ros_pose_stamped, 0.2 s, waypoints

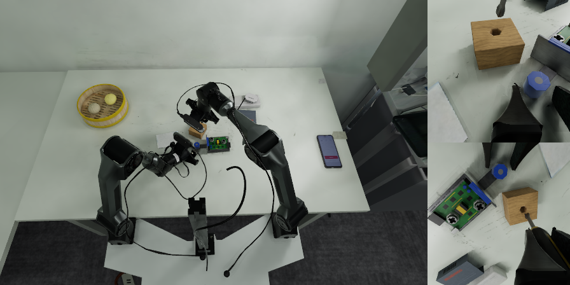R 403 9 137, 22 15 -96, 53 81 25, 23. L 331 41 17, 64 -55 -54, -65 -76 0, 41. Camera -189 -16 972, 49 -3 -87, -3 -100 1
right_pose: {position: {x: 0.4030, y: 0.0092, z: 0.1371}, orientation: {x: 0.290, y: 0.948, z: 0.105, w: 0.086}}
right_gripper: {position: 0.0231}
left_pose: {position: {x: 0.3309, y: 0.0413, z: 0.0168}, orientation: {x: 0.823, y: -0.303, z: 0.450, w: 0.168}}
left_gripper: {position: 0.0405}

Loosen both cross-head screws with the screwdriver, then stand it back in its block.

right_pose: {position: {x: 0.4060, y: 0.0116, z: 0.1293}, orientation: {x: 0.290, y: 0.948, z: 0.099, w: 0.087}}
right_gripper: {position: 0.0000}
left_pose: {position: {x: 0.3197, y: 0.0503, z: 0.0281}, orientation: {x: 0.817, y: -0.303, z: 0.460, w: 0.170}}
left_gripper: {position: 0.0422}
